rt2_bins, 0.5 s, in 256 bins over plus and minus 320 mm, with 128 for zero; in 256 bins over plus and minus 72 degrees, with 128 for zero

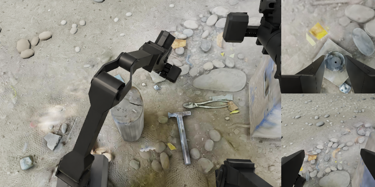R 359 -239 383, 86 -3 -51, -3 -100 1, 86. L 438 -27 -53, 28 -17 -94, -50 -86 0, 28. Camera -39 28 881, 36 2 -93, 3 -100 -1

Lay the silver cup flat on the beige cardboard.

0 128 128 128 128 128 128 0 128 128 123 129 131 128 180
